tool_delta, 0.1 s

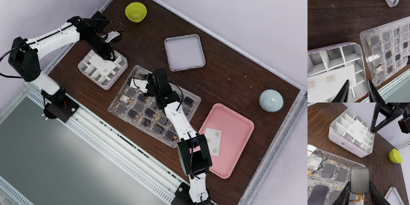R -58 1050 418, -60 56 57, 27 -53 80, 33. L -199 1047 526, 42 89 -15, 62 -41 -67, 32. Camera 1175, 0 96 28, 100 0 0

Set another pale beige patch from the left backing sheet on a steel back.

R478481534517483530489 L490456477529499505499
